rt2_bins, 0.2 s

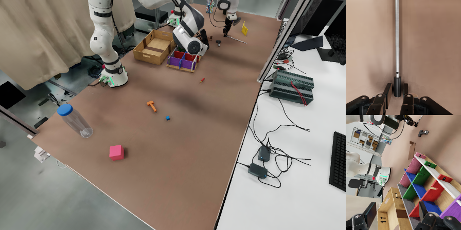R 444 -154 255, -37 82 -43, 51 -20 -84, 73. L 531 536 13, 0 0 -100, -19 -98 0, 24. Camera 852 -1152 858, -30 50 -81, 88 48 -2

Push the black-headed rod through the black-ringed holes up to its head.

0 161 137 129 115 113 126 81 128 128 142 128 128 126 254
